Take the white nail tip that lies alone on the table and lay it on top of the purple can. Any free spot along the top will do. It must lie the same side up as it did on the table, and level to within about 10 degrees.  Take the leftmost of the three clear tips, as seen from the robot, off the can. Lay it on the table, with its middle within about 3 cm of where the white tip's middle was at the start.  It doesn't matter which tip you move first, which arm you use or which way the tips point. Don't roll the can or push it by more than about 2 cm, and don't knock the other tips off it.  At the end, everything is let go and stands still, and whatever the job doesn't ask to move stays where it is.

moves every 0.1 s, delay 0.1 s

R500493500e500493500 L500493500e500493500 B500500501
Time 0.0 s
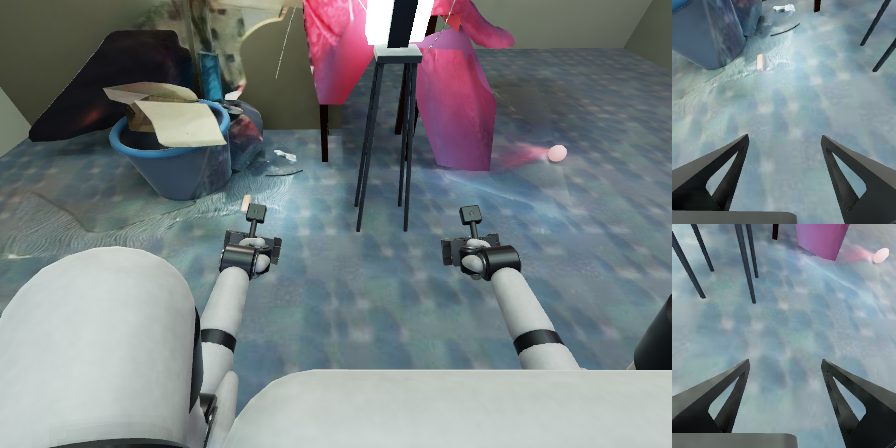C546 R585660380514567573598482498089e573604264 L445658382489566574598521496089e454603265

R498488499e499486500 L500484502e500485501
R498482499e499480500 L500478502e500480501
R499479499e500478500 L500476501e500478501
R499479499e500478500 L501477501e500478501
R498479499e500478500 L501476502e500478501
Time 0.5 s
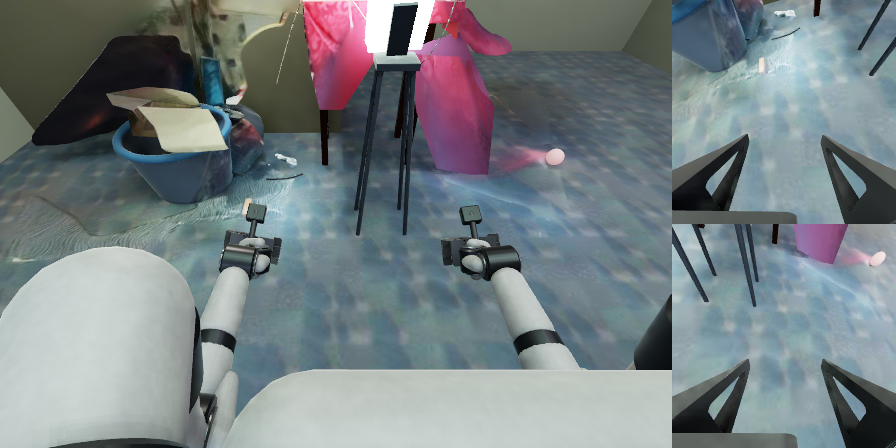C546 R585660380514567573598482498089e573605264 L445658382489566574598521496089e454604265

R499480499e499478500 L500476502e500478501
R499480499e499478500 L500476501e500478501
R498479499e499478500 L500476501e500478501
R499479499e500478500 L500477501e500478501
R499480499e500478500 L501476502e500477501
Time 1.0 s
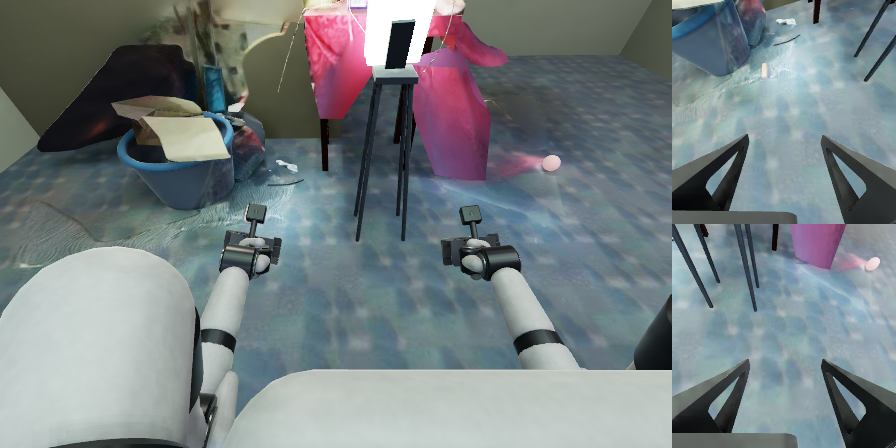C546 R585660380514567573598482498089e573605264 L445658382489566574598521496089e454604265

R499480499e500478500 L501476502e500477501
R499479499e499478500 L500476502e500477501
R499478500e499478500 L500476501e500478500
R498479499e500478500 L500477501e500478500
R499479499e500478500 L500477501e500478501
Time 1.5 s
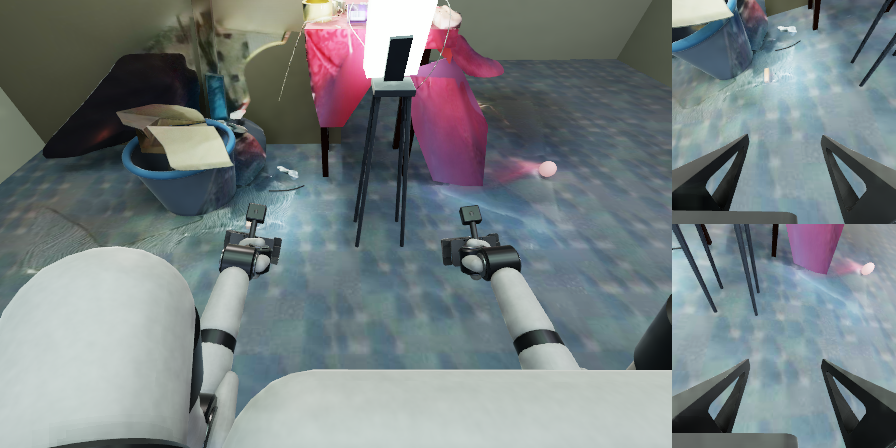C546 R585660380514567573598482498089e573605264 L445658382489566574598521496089e454604265

R499479499e499478500 L500476501e500478501
R499480499e499478500 L500476501e500478501
R499480499e500478500 L501476502e500477501
R499480499e500478500 L500476502e500477501
R499478499e500478500 L500476501e500478501
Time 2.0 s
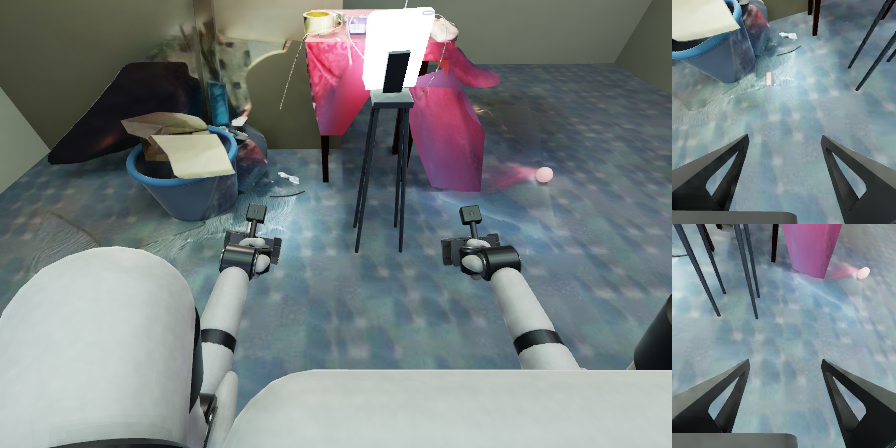C546 R585660380514567573598482498089e573605264 L445658382489566574598521496089e454604265

R498478500e499478500 L500477501e500478501
R499480499e499478500 L500477501e500478501
R499480499e500478500 L500476502e500478501
R499479499e500478500 L500476502e500478501
R498479499e499478500 L501476501e500478501
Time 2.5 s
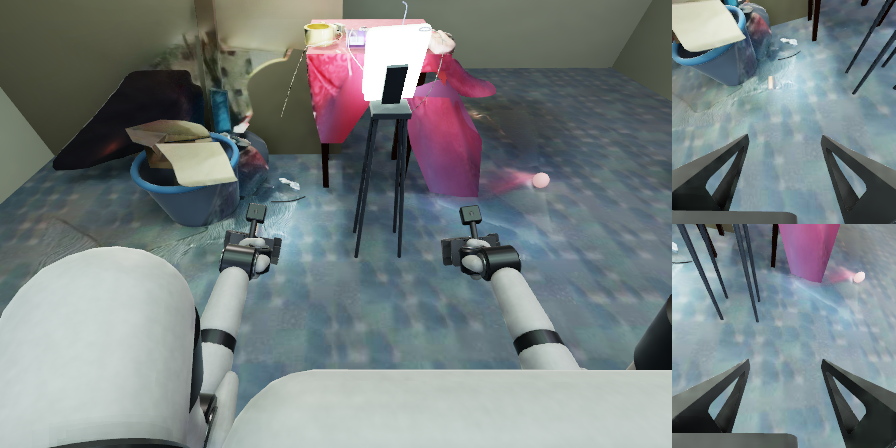C546 R585660380514567573598482498089e573605264 L445658382489566574598521496089e454604265

R499479499e500478500 L501476501e500477501
R499480499e500478500 L500476501e500477501
R499480499e499478500 L500476502e500478501
R498479499e499478500 L500476502e500478501
R498479499e500478500 L500476502e500478501
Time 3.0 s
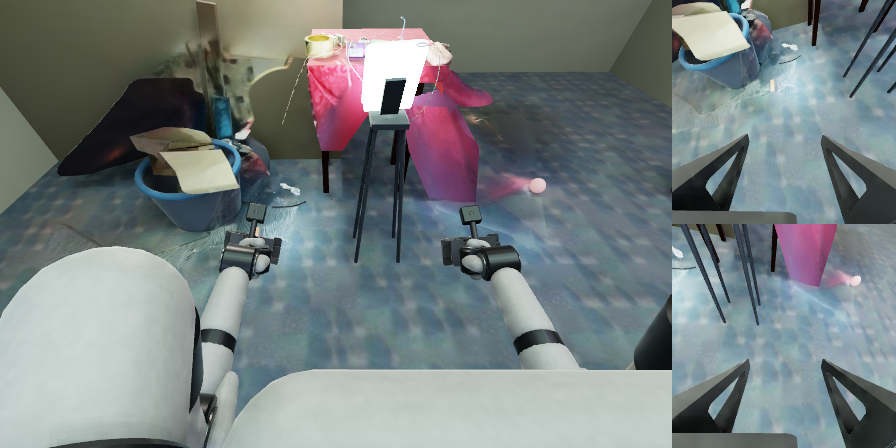C546 R585660380514567573598482498089e573605264 L445658382489566574598521496089e454604265

R499479499e500478500 L500476501e500478501
R499479499e499478500 L501477501e500478501
R499480499e499478500 L501477501e500478501
R499480499e500478500 L500477501e500478501
R499480499e500478500 L500477501e500478500
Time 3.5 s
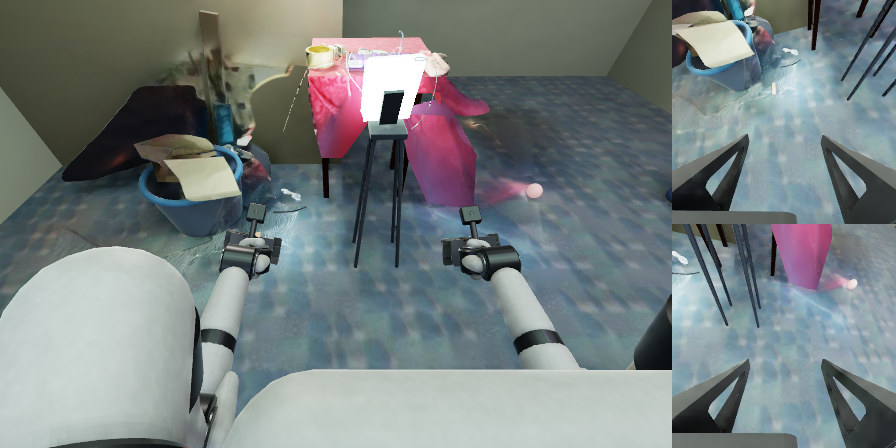C546 R585660380514567573598482498089e573605264 L445658382489566574598521496089e454604265

R499478499e499478500 L500477501e500478500
R499479499e499478500 L500477501e500478500
R499479499e499478500 L500477501e500478500
R499479499e500478500 L500477501e500478500
R499479499e500478500 L501477501e500478500
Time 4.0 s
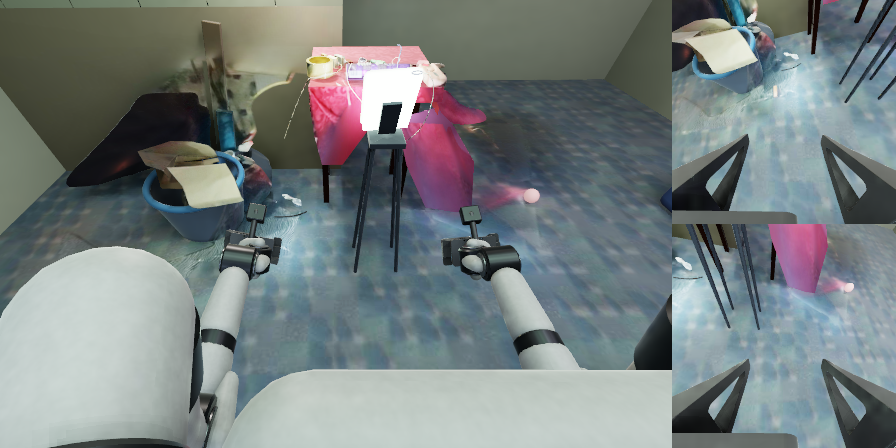C546 R585660380514567573598482498089e573605264 L445658382489566574598521496089e454604265

R499479500e499478500 L500477500e500478500
R499479499e499478500 L500478500e500478500
R499479499e500478500 L500478500e500477500
R499480499e500478500 L500477500e500478500
R499480499e500478500 L500477500e500478500
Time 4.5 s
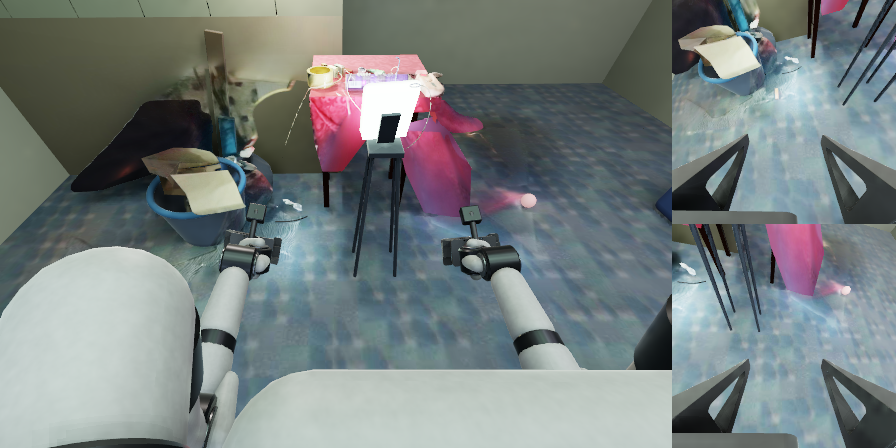C546 R585660380514567573598482498089e573605264 L445658382489566574598521496089e454604265

R499479499e499478500 L500477501e500478501
R498478500e499478500 L500477501e500477501
R498479499e500478500 L500477501e500478500
R499479499e500478500 L500477500e500478500
R499479499e499478500 L500477500e500478500
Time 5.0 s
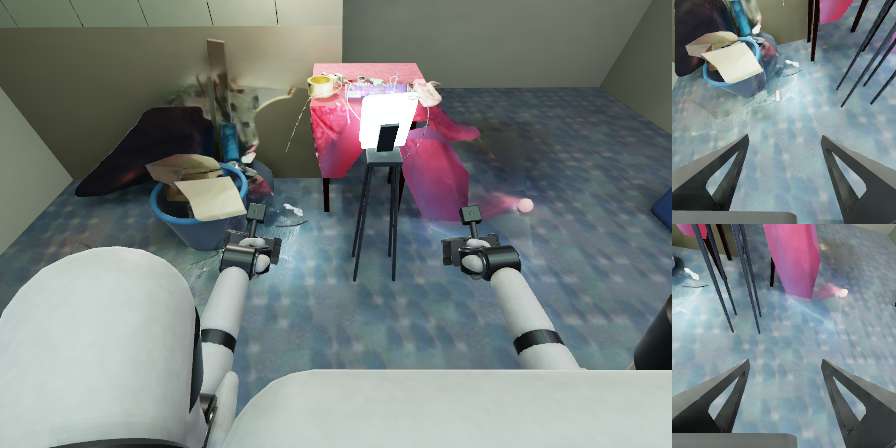C546 R585660380514567573598482498089e573605264 L445658382489566574598521496089e454604265

R499480499e500478500 L500478500e500478500
R499480499e500478500 L500477501e500478501
R499479499e499478500 L500477501e500478501
R499479499e499478500 L500477500e500478500
R499479499e500478500 L500478500e500478500
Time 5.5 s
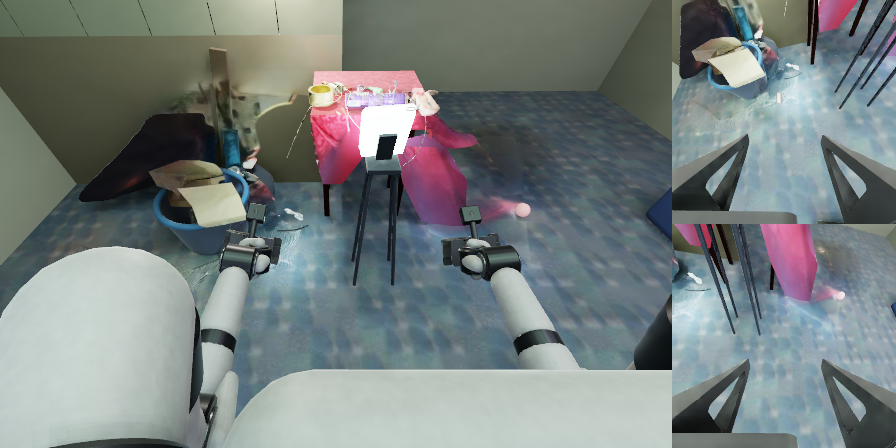C546 R585660380514567573598482498089e573605264 L445658382489566574598521496089e454605265

R499479499e500478500 L500478500e500478500
R499486499e499484500 L500483501e500484500
R499492499e499491500 L500490501e500491500
R499498499e499496500 L500496500e500496500
Re499498500 Le500498500
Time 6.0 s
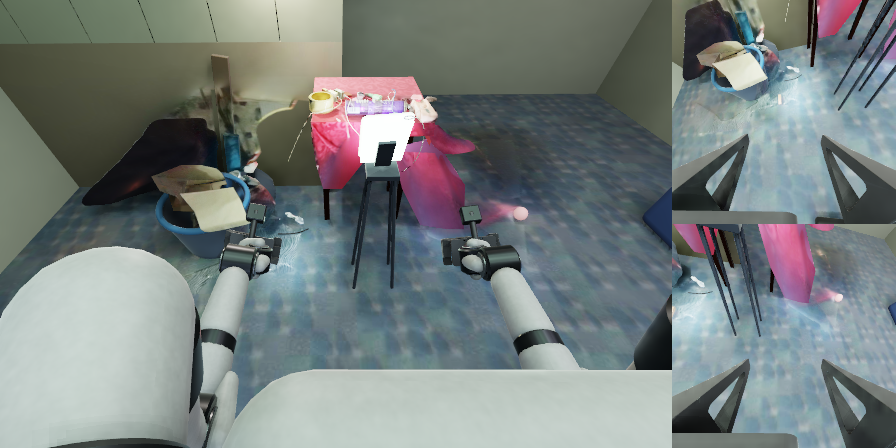C546 R585660380514567573598482498089e573604264 L445658382489566574598521496089e454604265

Re499498500 Le500498500
Re499498500 L500498500e500498500
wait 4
R499492500e500492500 L500492500e500492500
R500485500e500485500 L500485500e500485500
R500479500e500480500 L500479500e500479500
R499478500e500478500 L500478500e500478500
R499478500e500478500 L500478500e500478500
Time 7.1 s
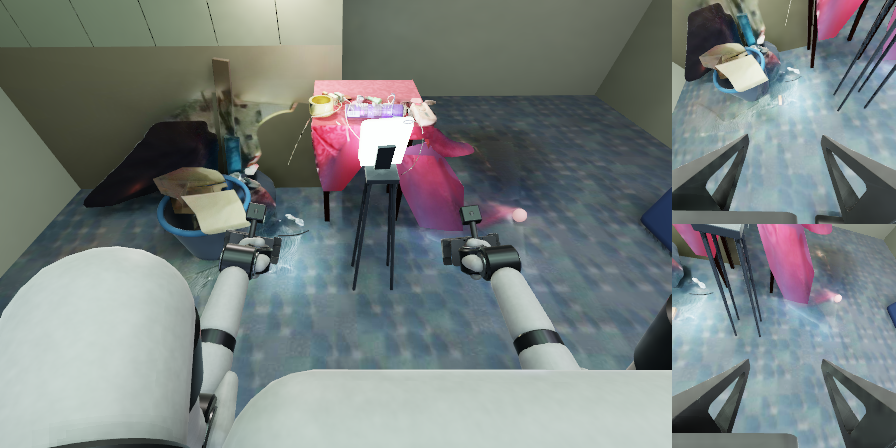C546 R585660380514567573598482498089e573605264 L445658382489566574598521496089e454604265

R500478500e500478500 L500478500e500478500
R500477500e500478500 L500478500e500478500
R500477501e500478500 L500478500e500478500
R500477501e500478500 L500478500e500478500
R500477500e500478500 L501478500e500478500
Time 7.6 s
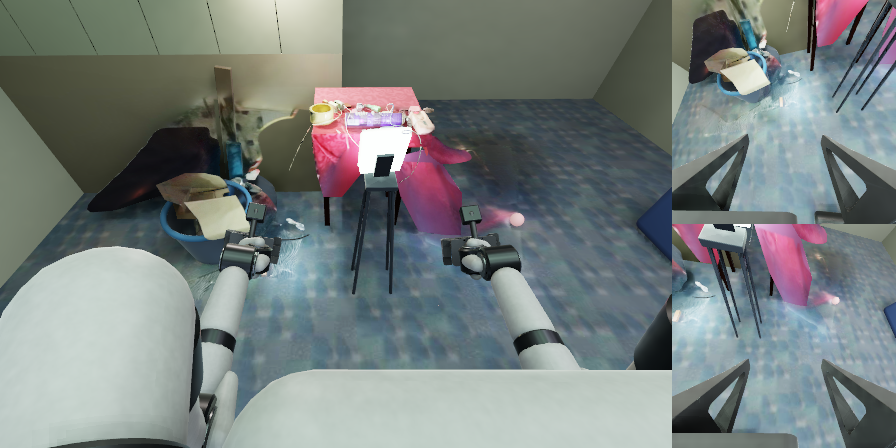C546 R585660380514567573598482498089e573605264 L445658382489566574598521496089e454604265

R500478500e500478500 L500478500e500478500
R500477500e500478500 L500478500e500478500
R500477500e500478500 L500479500e500478500
R500477500e500478500 L500478500e500477500
R500477500e500477500 L501479500e500478500
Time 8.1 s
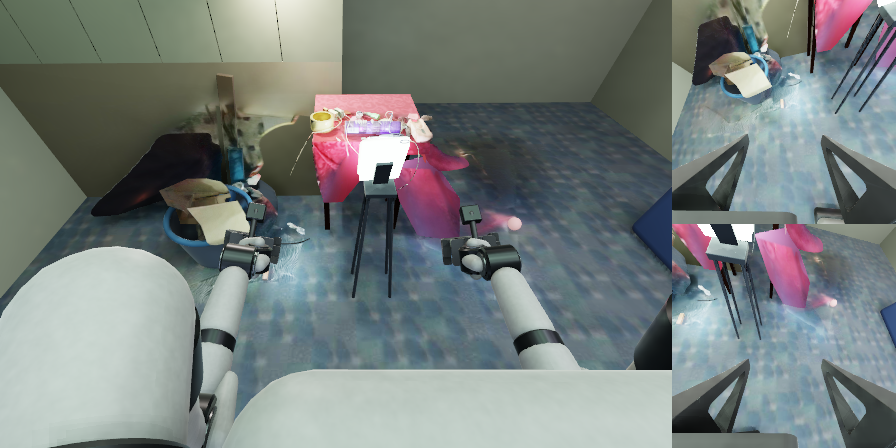C546 R585660380514567573598482498089e573605264 L445658382489566574598521496089e454604265

R500478500e500478500 L500479500e500478500
R500478501e500478500 L500479500e500478500
R500478500e500478500 L500479500e500478500
R500477500e500478500 L500479499e500478500
R500478500e500478500 L500479500e500478500
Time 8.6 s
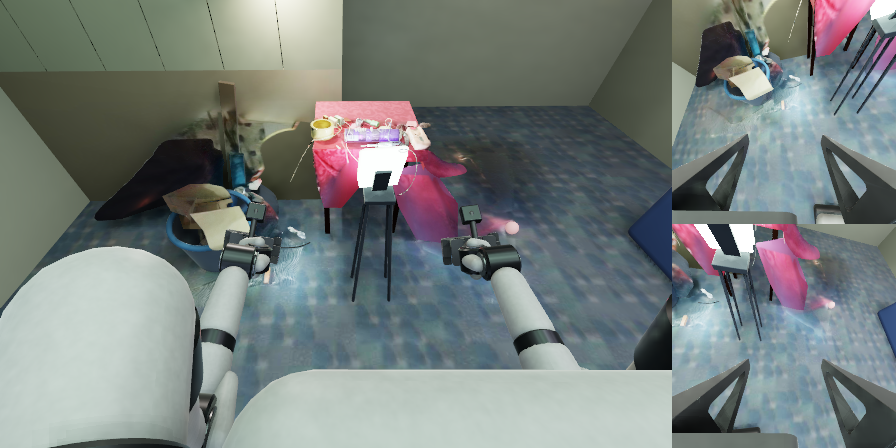C546 R585660380514567573598482498089e573605264 L445658382489566574598521496089e454605265

R500478500e500478500 L500479500e500478500
R500480500e500480500 L500482500e500480500
R500487500e500487500 L500489500e501487500
R500494500e500493500 L500494500e501494500
R500498500e500498500 L501498500e501498500
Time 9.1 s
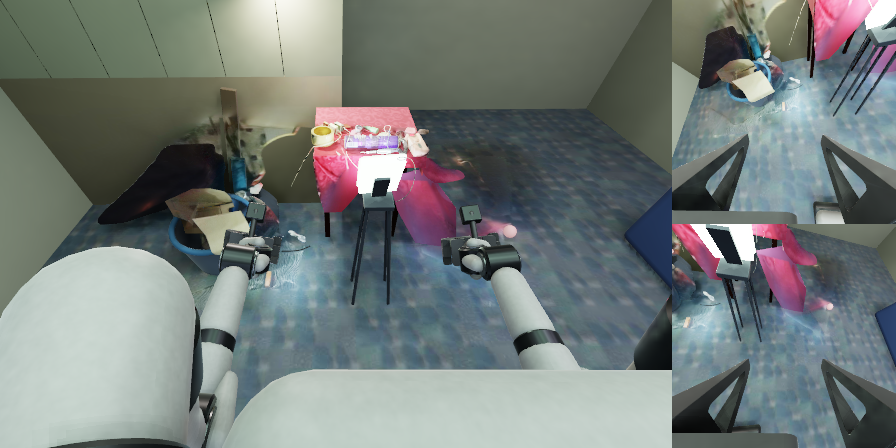C546 R585660380514567573598482498089e573605264 L445658382489566574598521496089e454605265

Re500499500 Le500499500
Re500499500 Le500499500
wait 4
R505495491499501501500
R510492482498501501500
R517491472496501502500
R520494466494502502500
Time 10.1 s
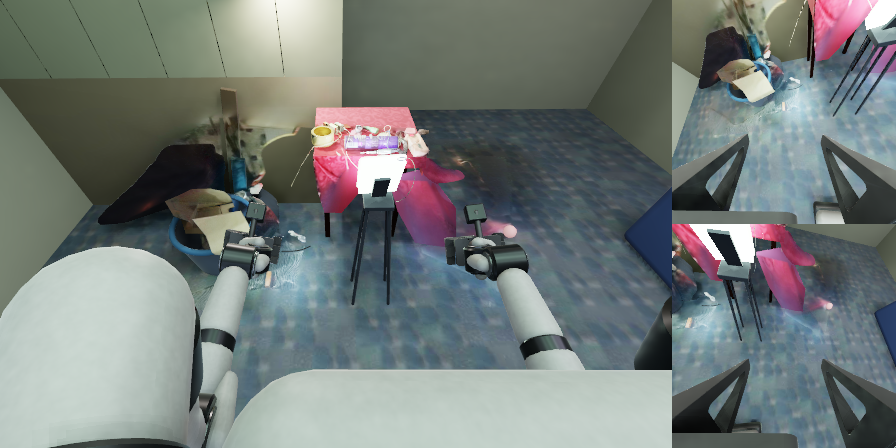C546 R588656375513569571599483498089e575606259 L445658382489566574598521496089e454604265

R519493465495502502500e506504473
R516492467496502503500
R516493466495502503500
R517493466495502503500
R516491467496501503500
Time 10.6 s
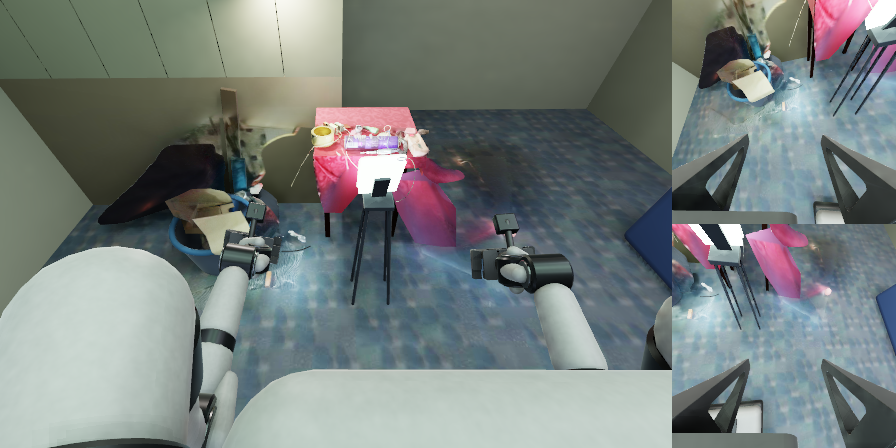C546 R597651359513575565599487495089e579608247 L445658382489566574598521496089e454604265

R516491466496501503500
R515492466495502503500
R516492467495502504500
R515491468496501504500
R516491467496502503500
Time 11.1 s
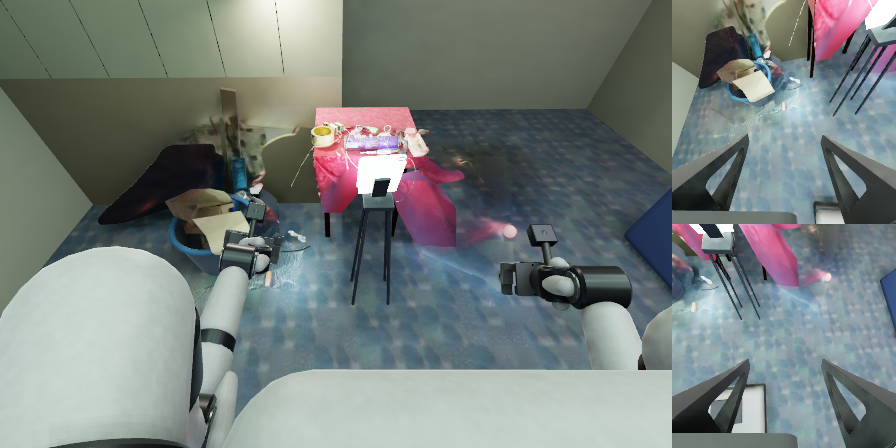C546 R606646344511579560599492492089e582607237 L444658382489566574598521496089e454604265

R514492467495502504500
R513492470496501504500
R512492475497501503500
R506496482498501502500
R504497485498501502500
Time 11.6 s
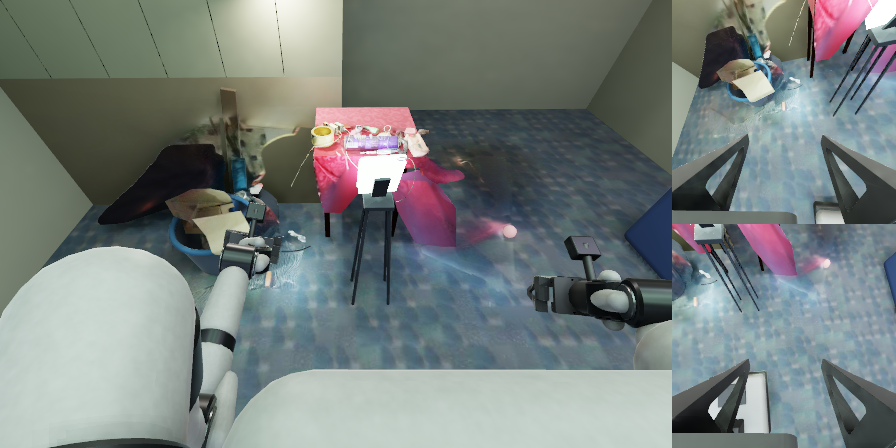C546 R613642331509583556599497489089e584605229 L444658382489566574598521496089e454604265

R504496487e509492490
R506496488498500501500e511491491
R506498489
R505497491499501501500
R501498492
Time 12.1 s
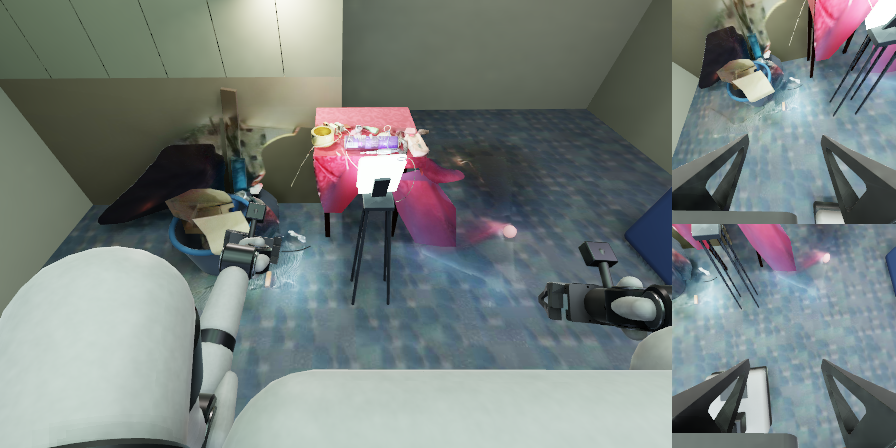C546 R615641326508584554599498488089e587603225 L444658382489566574598521496089e454604265

R501498494
R501498493499500501500e507493495
R502498492e509492494
R505498494
R503500497
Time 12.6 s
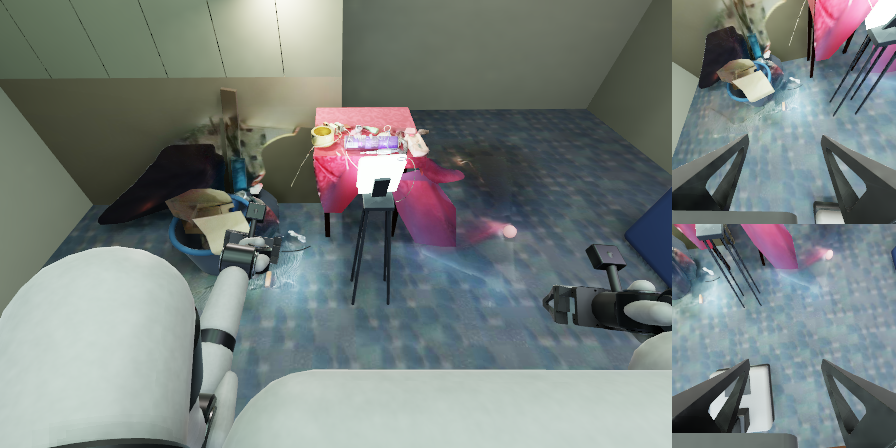C546 R616639324506584553599500488089e588602223 L444658382489566574598521496089e454604265

R501500499
hold
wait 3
B505501502
B510503503
B514504504
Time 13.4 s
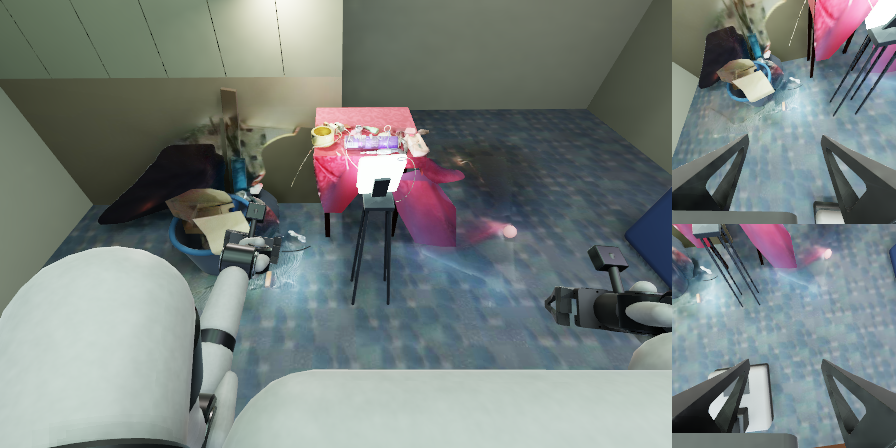C546 R616640323507584553599500488089e588601224 L444658382489566574598521496089e454604265

B517506505
B518506505
B518506505
B519506505
B519506505
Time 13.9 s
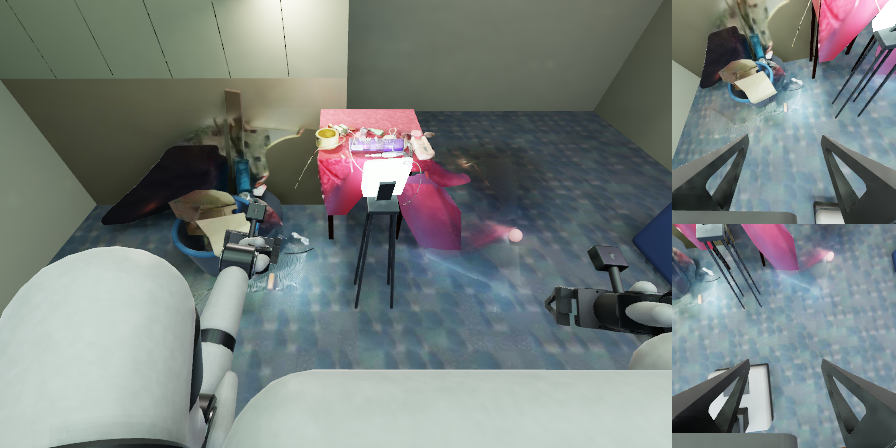C546 R616640323507584553599500488089e588601223 L444658382489566574598521496089e454604265

B518506505
B518507505
B518507505
B518507505
B518506505
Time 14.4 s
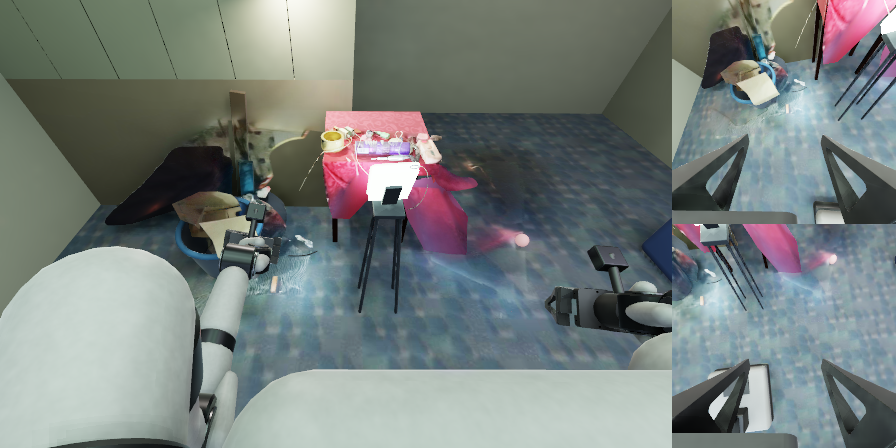C546 R616640323507584553599500488089e589601223 L445658382489566574598521496089e454604265

B518506505
B518506505
B518506505
B518506505
B519506505
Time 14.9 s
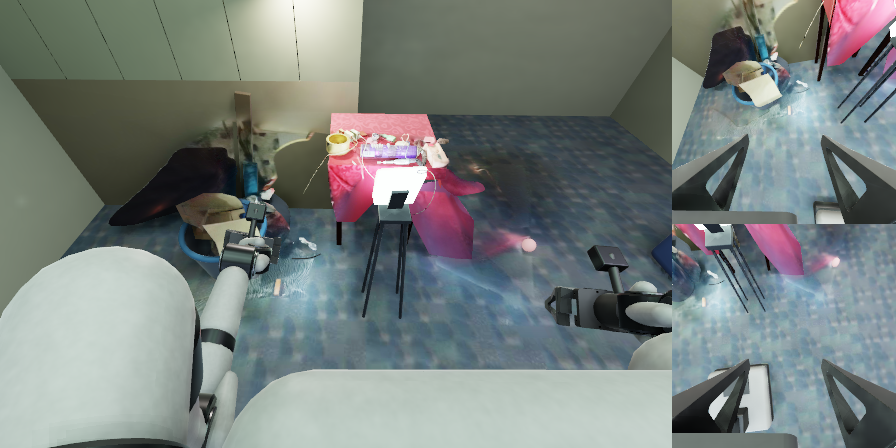C546 R616640323507584553599500488089e588601223 L445658382489566574598521496089e454604265

B519506504
B519506504
B518506505
B518506505
B518507505
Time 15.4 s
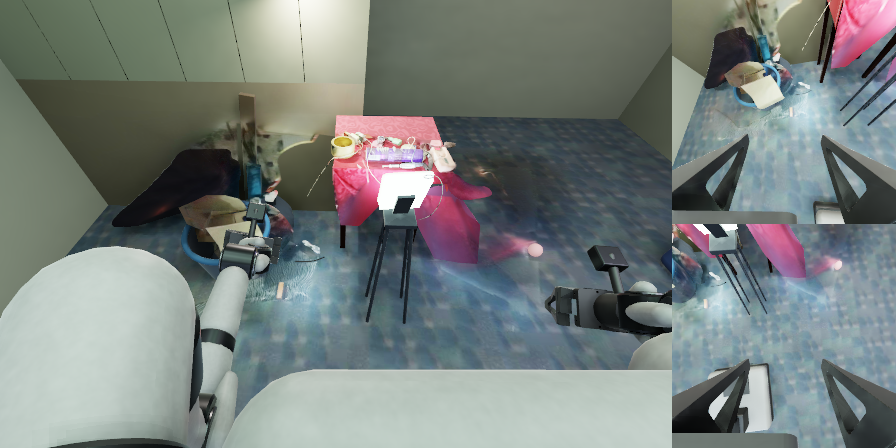C546 R616640323507584553599500488089e588601223 L445658382489566574598521496089e454604265

B518507505
B518507505
B518506505
B518506505
B518506505
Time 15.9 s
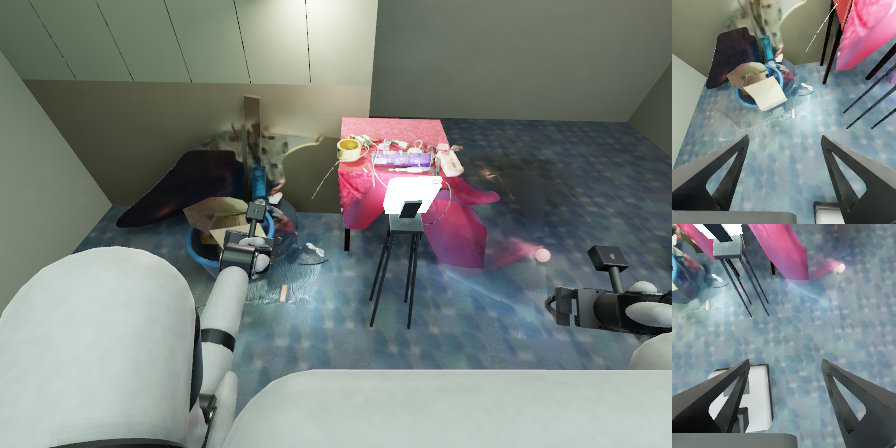C546 R616640323507584553599500488089e588601223 L445658382489566574598521496089e454604265

B518506505
B518506505
B518506505
B519506505
B519506505
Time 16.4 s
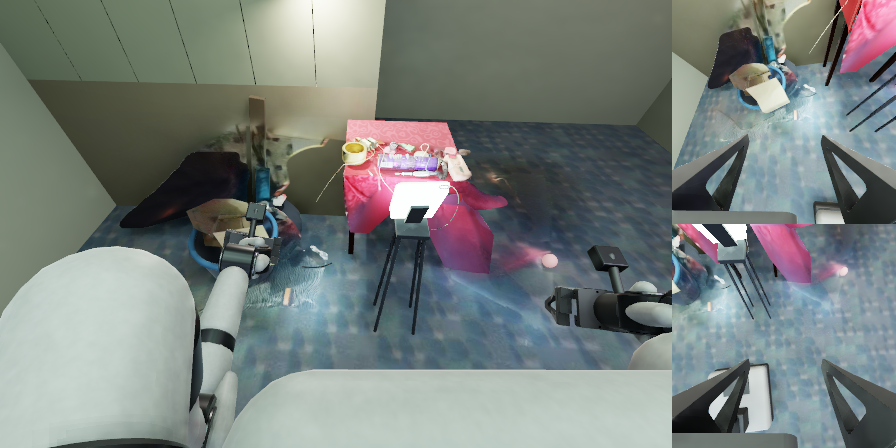C546 R616640323507584553599500488089e588601223 L445658382489566574598521496089e454604265

B519506505
B518506505
B518507505
B518507504
B518507504
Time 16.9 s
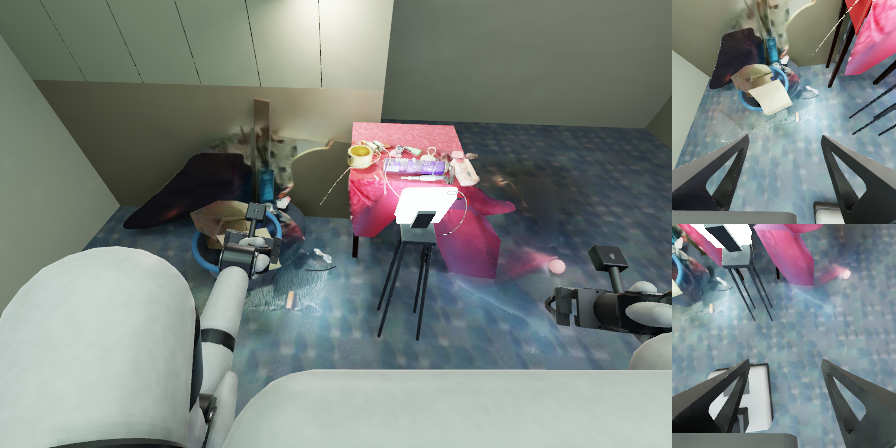C546 R616640323507584553599500488089e589601223 L445658382489566574598521496089e454604265

B518506505
B518506505
B518506505
B518506505
B519506505
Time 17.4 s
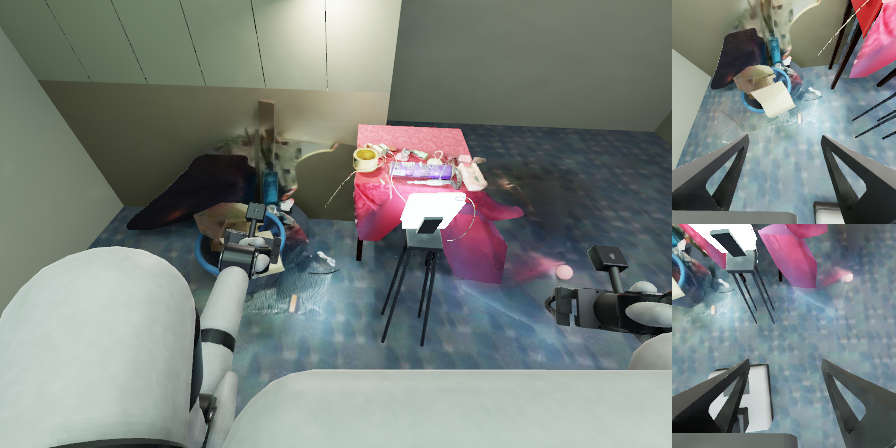C546 R616640323507584553599500488089e588601223 L445658382489566574598521496089e454604265

B519506505
B519506505
B518506505
B518506505
B518506505
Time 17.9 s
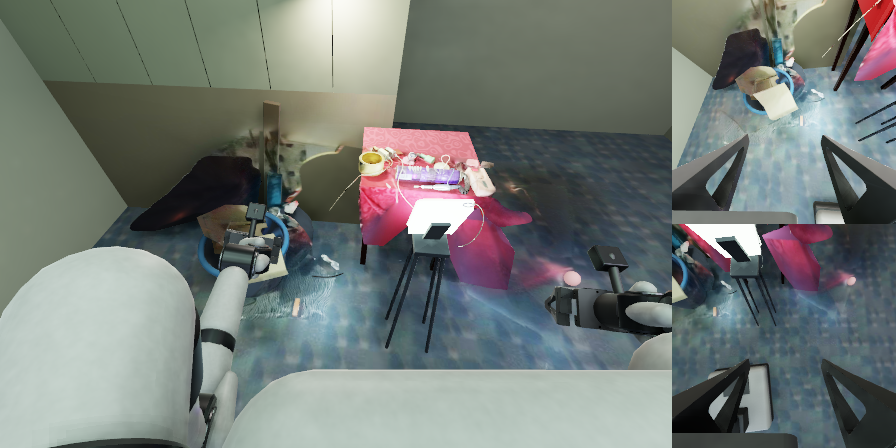C546 R616640323507584553599500488089e588601223 L445658382489566574598521496089e454604265

B518506505
B518506505
B518507505
B518507505
B518507505
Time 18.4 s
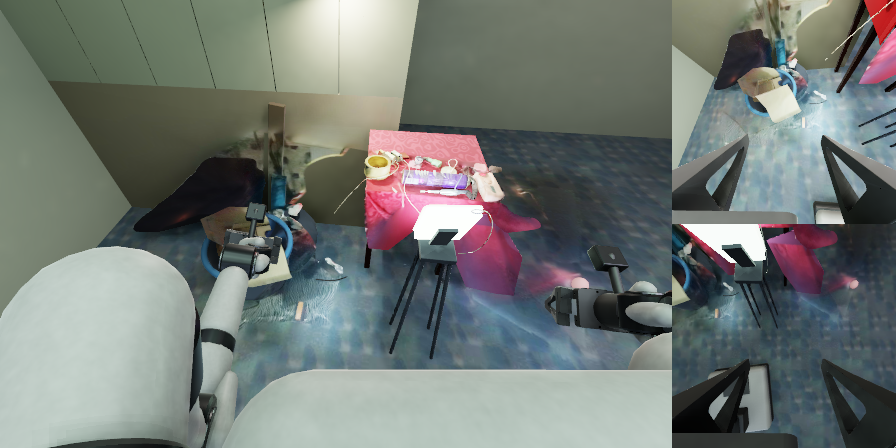C546 R616640323507584553599500488089e589601223 L445658382489566574598521496089e454604265

B519506504
B519506505
B519506505
B518506505
B518506505
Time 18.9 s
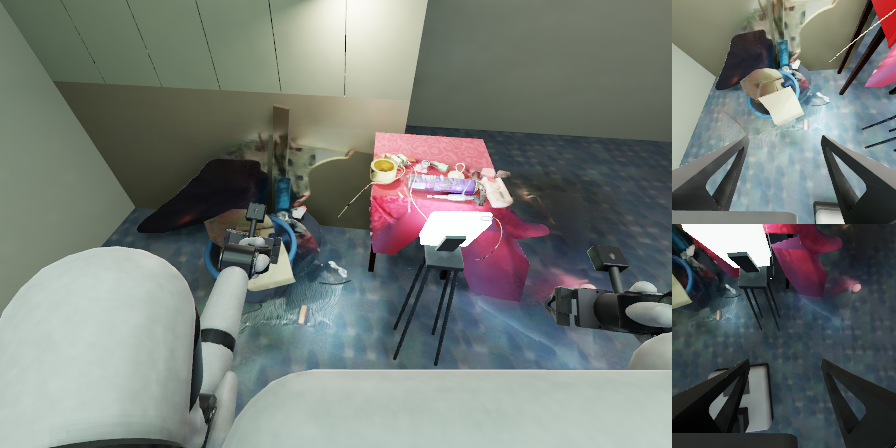C546 R616640323507584553599500488089e588601223 L445658382489566574598521496089e454604264

B518506505
B518506505
B518506505
B518506505
B518506505
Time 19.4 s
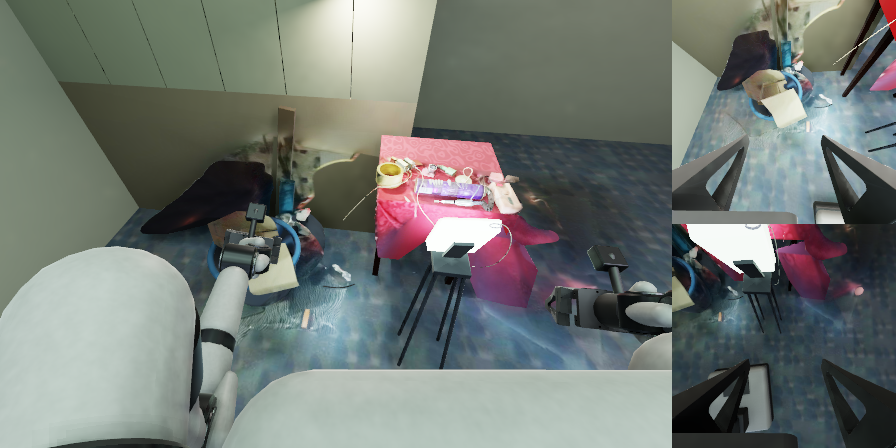C546 R616640323507584553599500488089e588601223 L445658382489566574598521496089e454604265

B519506504
B519506504
B519506505
B518506505
B518507505
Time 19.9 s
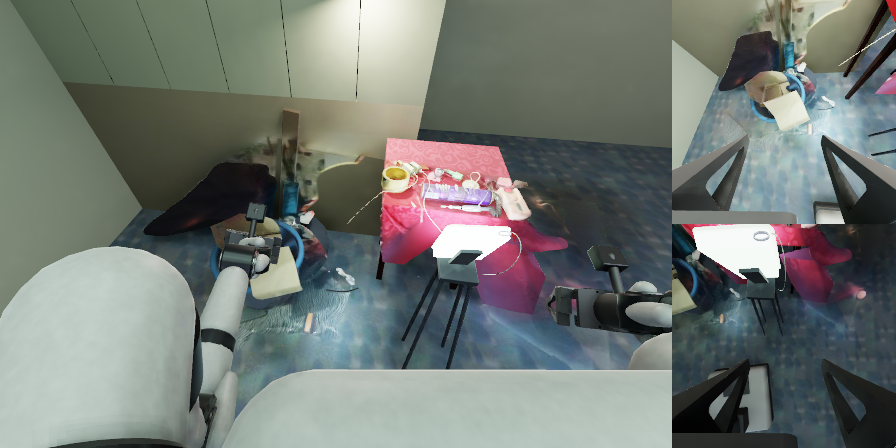C546 R616640323507584553599500488089e588601223 L445658382489566574598521496089e454604265

B518507505
B518507505
B519506505
B519506505
B519506505
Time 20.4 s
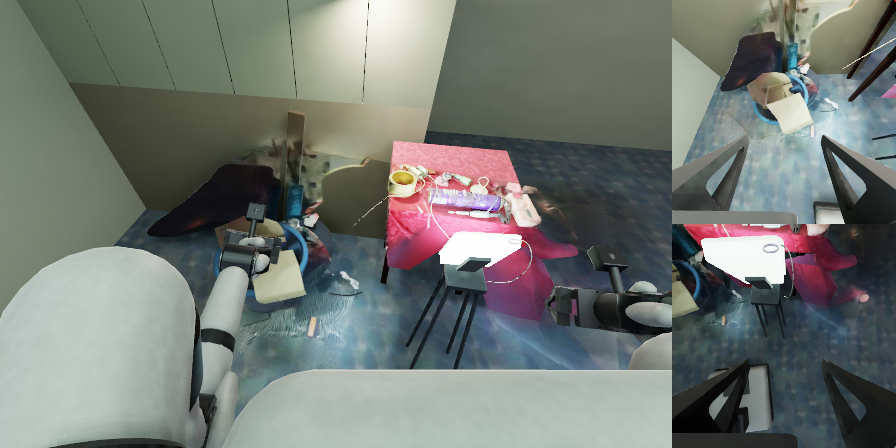C546 R616640323507584553599500488089e588601223 L445658382489566574598521496089e454604264

B518506505
B518506505
B518506505
B518506505
B518506505
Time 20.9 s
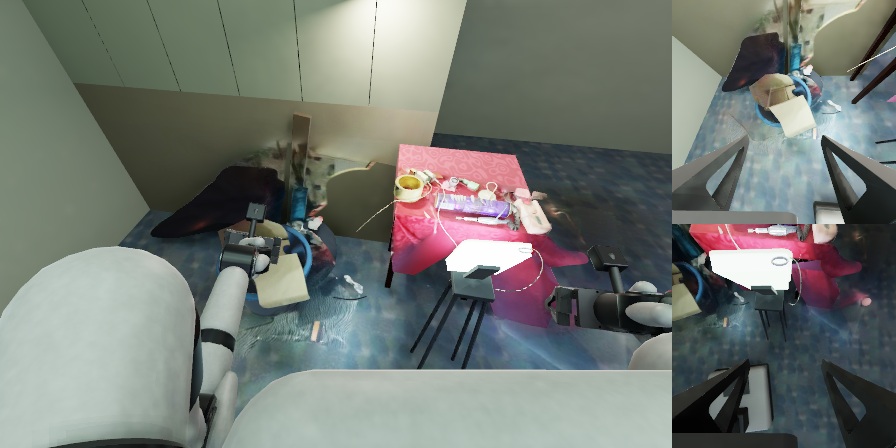C546 R616640323507584553599500488089e588601223 L445658382489566574598521496089e454604265

B518506505
B518506505
B519506505
B519506505
B519506504
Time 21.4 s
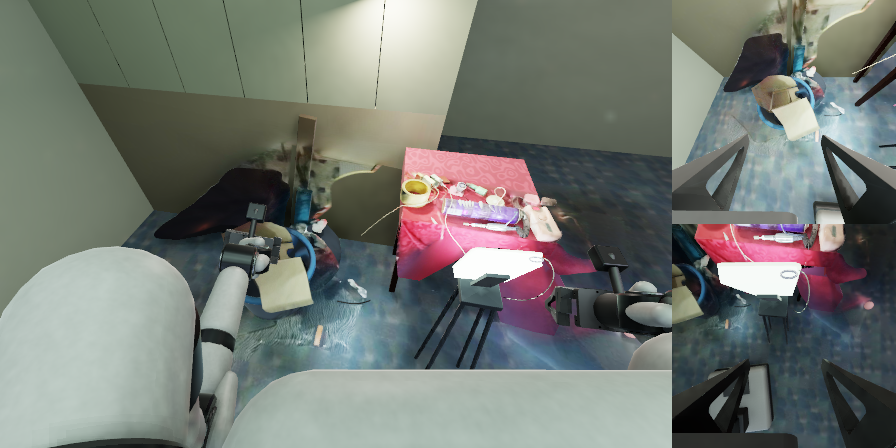C546 R616640323507584553599500488089e588601223 L445658382489566574598521496089e454604265

B519506505
B518506505
B518506505
B518506505
B518506505
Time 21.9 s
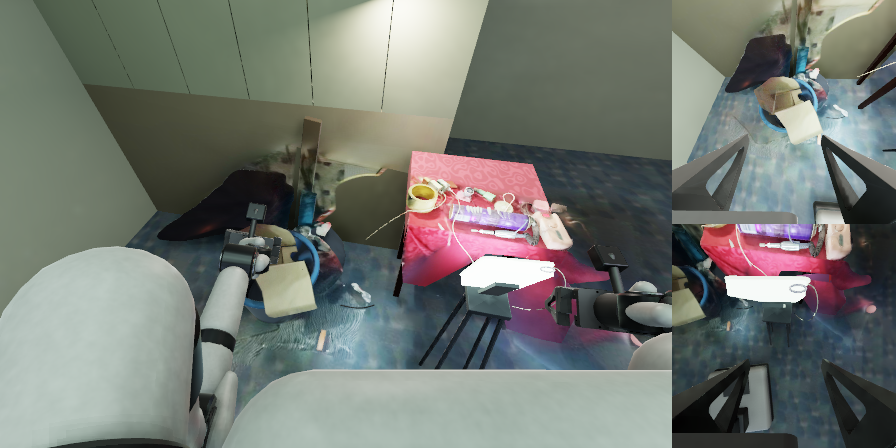C546 R616640323507584553599500488089e588601223 L445658382489566574598521496089e454604265

B518506505
B518507505
B519507505
B519506505
B519506505
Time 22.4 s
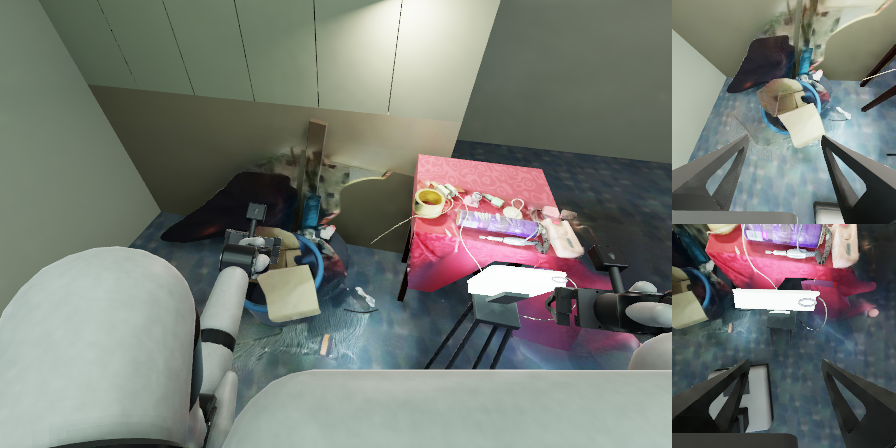C546 R616640323507584553599500488089e589601223 L445658382489566574598521496089e454604265

B519506505
B518506505
B518506505
B518506504
B518506504
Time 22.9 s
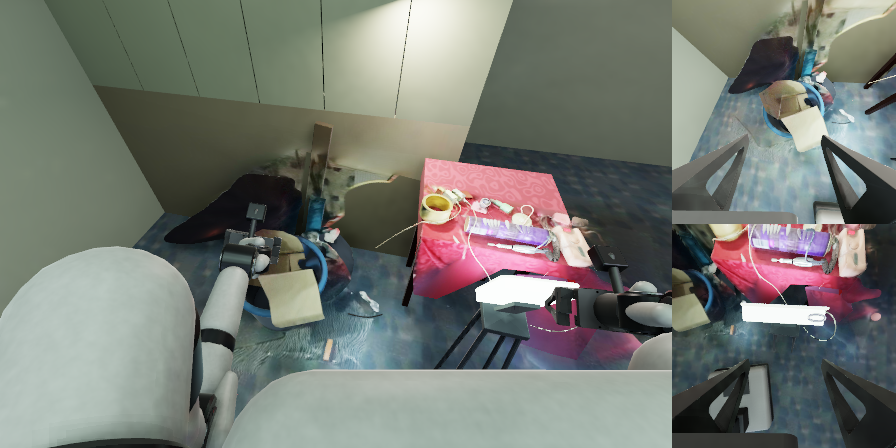C546 R616640323507584553599500488089e588601223 L445658382489566574598521496089e454604265

B518506505
B519506505
B519506505
B519506505
B518506505
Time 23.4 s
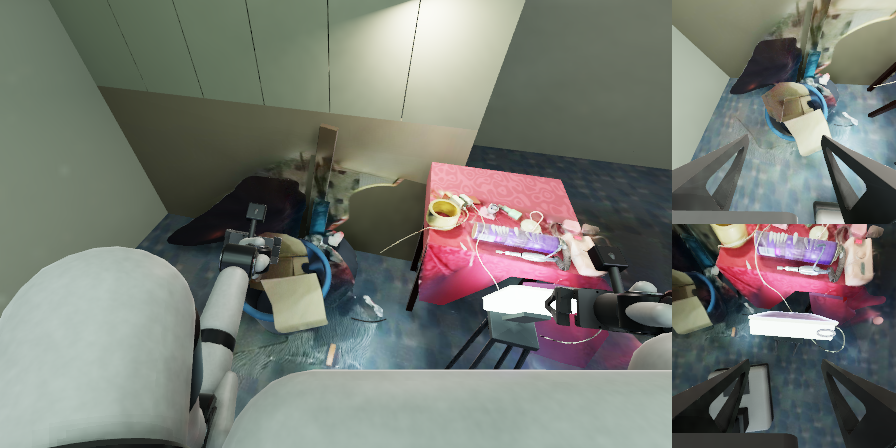C546 R616640323507584553599500488089e588601223 L445658382489566574598521496089e454604264

B518506505
B518506505
B518506505
B519506505
B519506505
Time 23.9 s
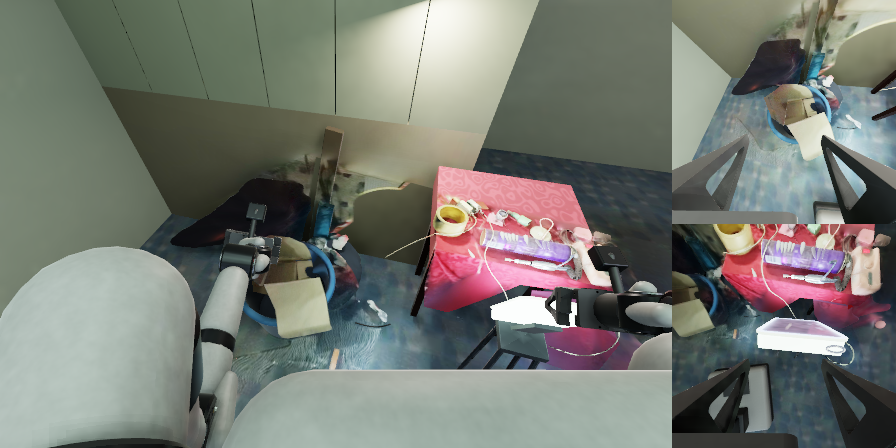C546 R616640323507584553599500488089e588601223 L445658382489566574598521496089e454604265

B519506505
B518506505
B518507505
B518507505
B518506505
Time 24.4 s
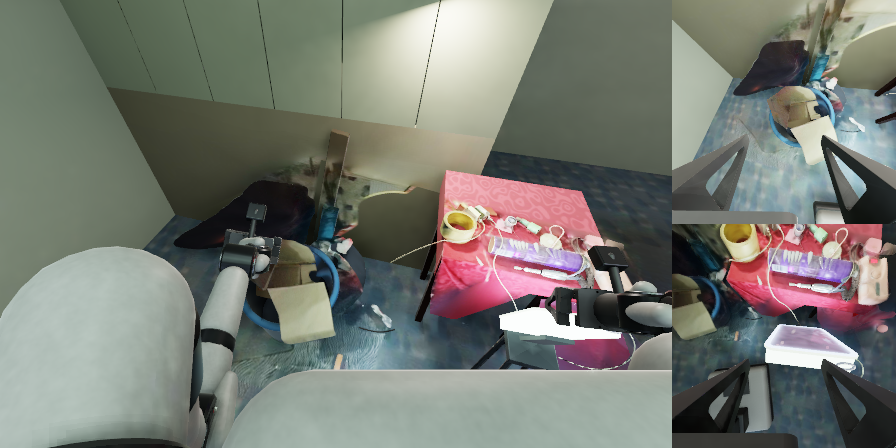C546 R616640323507584553599500488089e589601223 L445658382489566574598521496089e454604265

B519506505
B519506504
B519506504
B519506505
B518506505
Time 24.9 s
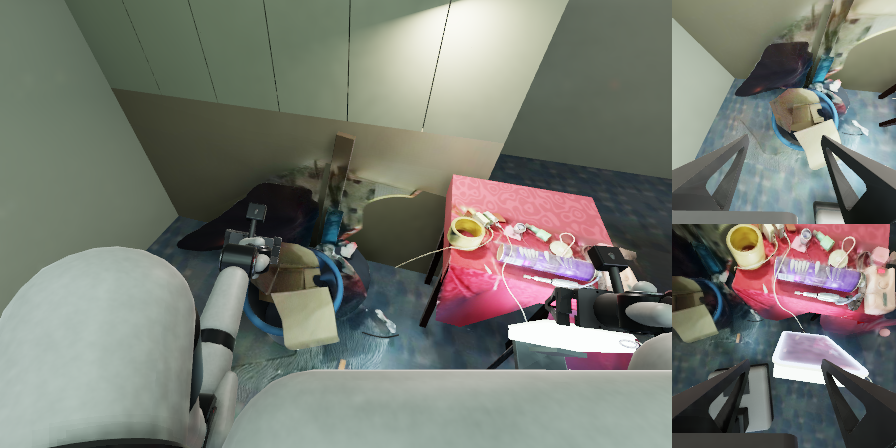C546 R616640323507584553599500488089e589601223 L445658382489566574598521496089e454604264

B518506505
B518504504
B518501502
B518498501
B518497500
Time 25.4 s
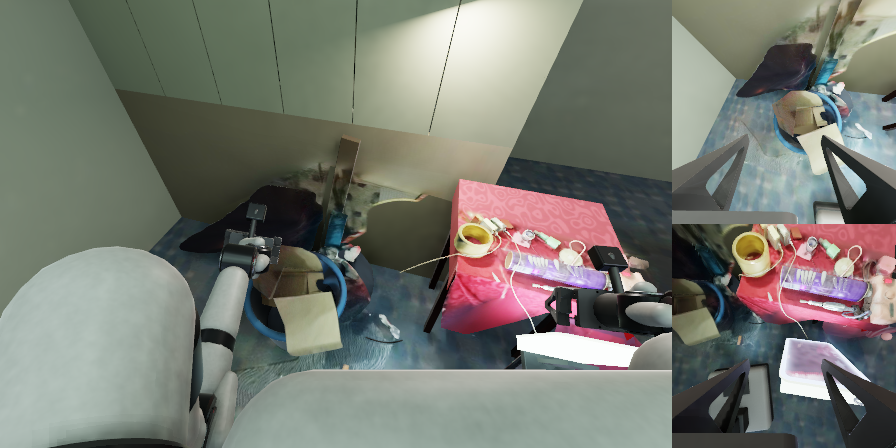C546 R616640323507584553599500488089e589601223 L445658382489566574598521496089e454604265

B518496500
B518497500
B518497500
B518497500
B518496500
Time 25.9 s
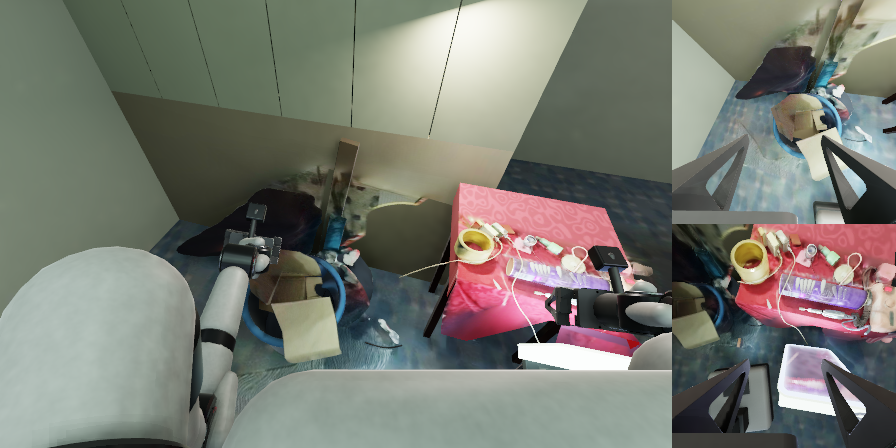C546 R616640323507584553599500488089e589601223 L445658382489566574598521496089e454604265

B518496500
B518496500
B518496500
B518497500
B518497500
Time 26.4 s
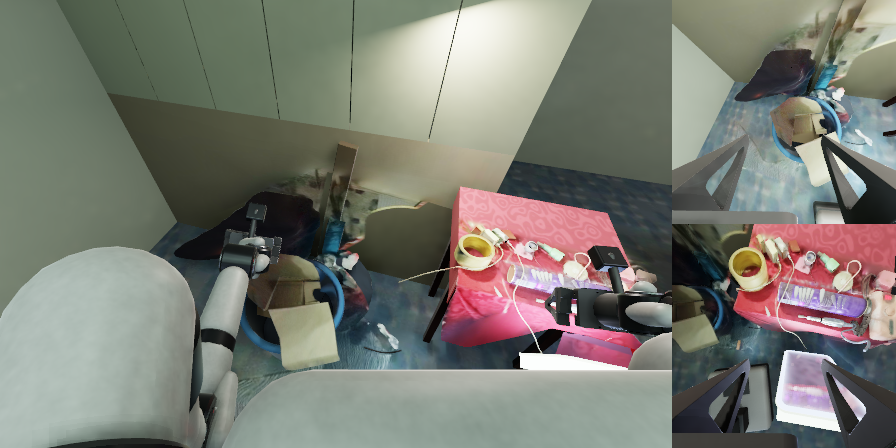C546 R616640323507584553599500488089e588601223 L445658382489566574598521496089e454604265

B518497500
B518497500
B518496500
B518496500
B518496500
